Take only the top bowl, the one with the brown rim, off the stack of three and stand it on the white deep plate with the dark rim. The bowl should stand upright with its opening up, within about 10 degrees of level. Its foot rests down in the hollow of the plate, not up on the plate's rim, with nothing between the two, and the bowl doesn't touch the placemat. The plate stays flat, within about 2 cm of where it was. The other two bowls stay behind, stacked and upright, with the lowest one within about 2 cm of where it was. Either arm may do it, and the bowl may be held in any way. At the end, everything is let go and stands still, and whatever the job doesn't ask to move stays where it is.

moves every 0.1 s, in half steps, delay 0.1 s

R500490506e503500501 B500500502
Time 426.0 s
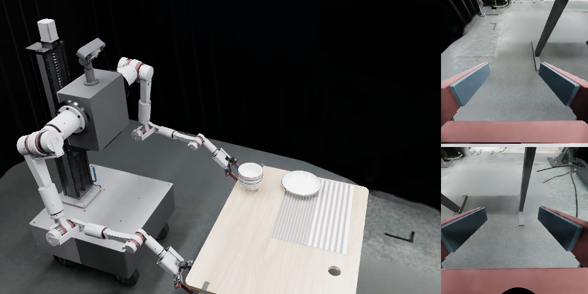C534 R472871547570567473465499406078e333831594 L525882744570566475466501406079e387833799 E500534

R501456519503498503500e512498498 L503492497
R497426539507498506500e523496498 L503492497
R492404548506498504500e526496501 L501496497
R481404547505498507500e526496501 L501496497
R478418540504500505500e525496499 L501494497
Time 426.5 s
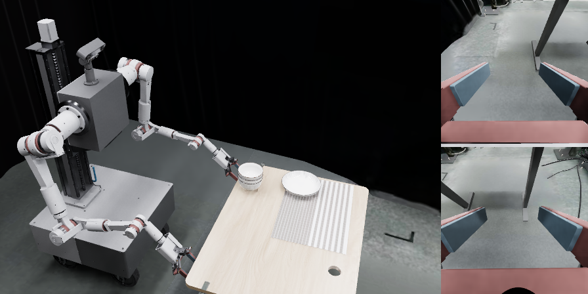C534 R469857557565573479467502405078e336831595 L525882745570567475466501406079e387833799 E500534

R489444523501500502500e515498499 L501496497
R498474505e508498497
R504488499
R503494497
R503494497
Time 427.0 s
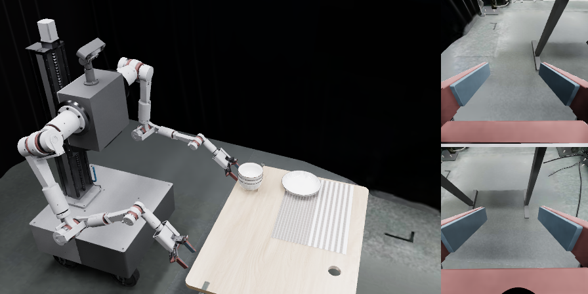C534 R466849562563575480468502405078e340830595 L525882745570567475466501406079e387833799 E500534

R501494497
R501492497
R501496497
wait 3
R501494504e504500501
R507480514504500501500e519496499
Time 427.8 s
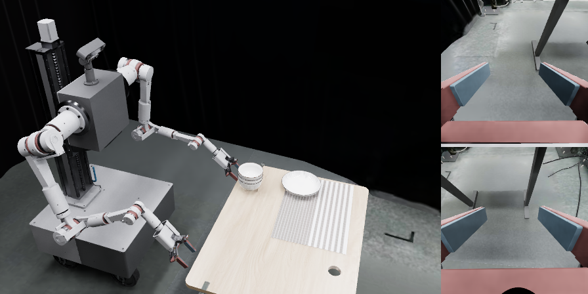C534 R466848562564575480467502405078e341829595 L525882745570567475466501406079e387833799 E500534

R511460526508498504500e540490498
R514438538508498505500e559484500
R515420548508498505500e573476501
R512406555508496505500e584468501
R504396563509496507500e591460503
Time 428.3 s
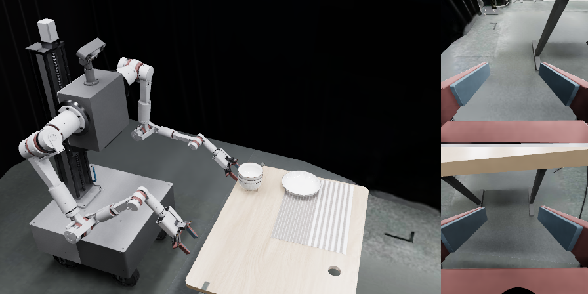C534 R468833571559579486469507405078e354825595 L525882745570567475466501406079e387833799 E500534

R494390566510496509500e595452504
R485388565509496507500e593446504
R475390565507496508500e587442504
R467398561505496509500e581440507
R462406554503496509500e573440507
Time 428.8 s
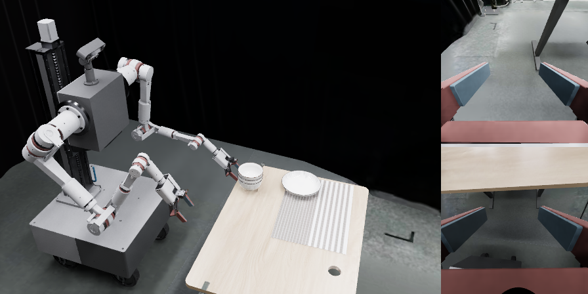C534 R461803591550587496471513405078e379811596 L525882745570567475466501406079e387833799 E500534

R460420549503496508500e562444507
R465436538502496506500e547454506
R473454525e534464505
R484472514e520480503
R494490507e509492501
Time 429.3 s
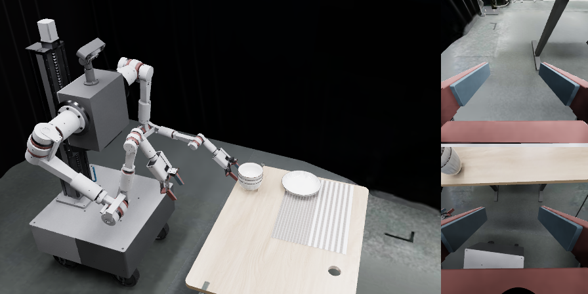C534 R453789600545589499473513405078e391800597 L525882745570567475466501406079e387833799 E500534

hold
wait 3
B504498505
B507496511
B511495515
B513493518
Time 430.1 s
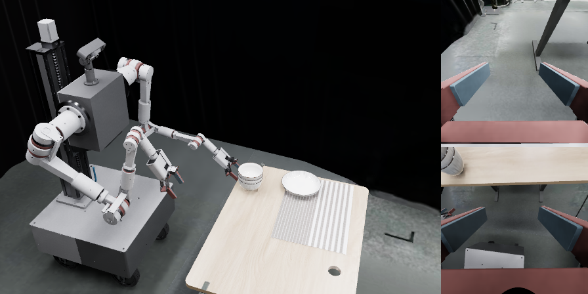C534 R455788601546589500474513404078e394799597 L525882746571567476467501406079e387833799 E500534

B514493520
B514492521
B514492521
B514492521
B514492521
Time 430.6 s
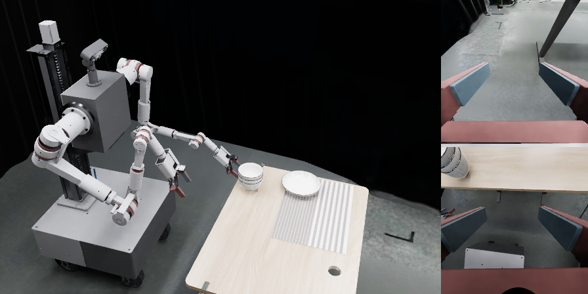C534 R463788603546589502479513403078e403799597 L526882752572567480472501404079e386833798 E500534

B514492521
B514492521
B514492521
B514492521
B514492521
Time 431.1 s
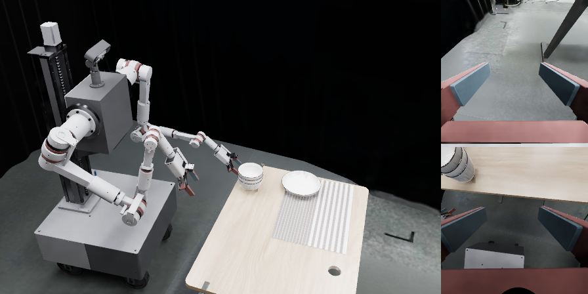C534 R472788606545589504484513402078e412799596 L527882757573567483477501403079e384833796 E500534

B514491521
B514491521
B514491521
B514492521
B514492521
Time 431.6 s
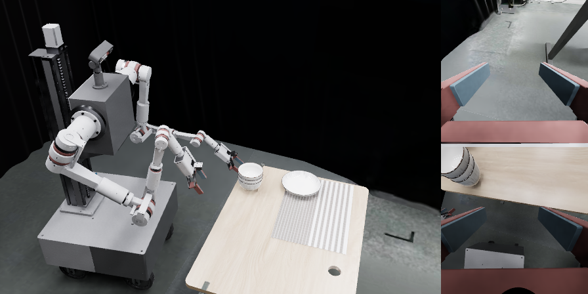C534 R480788609545589506489513401078e421799596 L528882763574567487482501402079e383833794 E500534

B514492521
B514492521
B514492521
B513492521
B513492521
